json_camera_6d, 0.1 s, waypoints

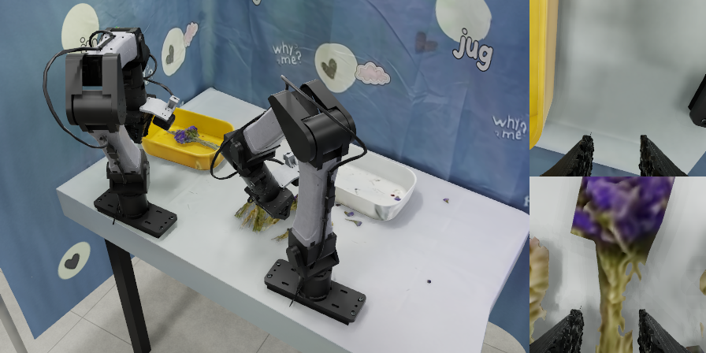R 36 80 1324, 34 53 78, 62 49 -61, 35. L -299 -98 1374, 0 77 63, -26 61 -75, 30. Camera 927, 0 -77 -64
{"right": {"position": [0.036, 0.080, 1.324], "rotation": [0.706, -0.690, 0.160, 0.621, 0.494, -0.608], "gripper": 0.035}, "left": {"position": [-0.299, -0.098, 1.374], "rotation": [0.966, 0.162, -0.199, -0.257, 0.611, -0.749], "gripper": 0.030}}

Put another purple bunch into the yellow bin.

{"right": {"position": [0.036, 0.080, 1.324], "rotation": [0.708, -0.688, 0.161, 0.622, 0.499, -0.604], "gripper": 0.012}, "left": {"position": [-0.299, -0.098, 1.373], "rotation": [0.963, 0.177, -0.205, -0.271, 0.612, -0.743], "gripper": 0.030}}
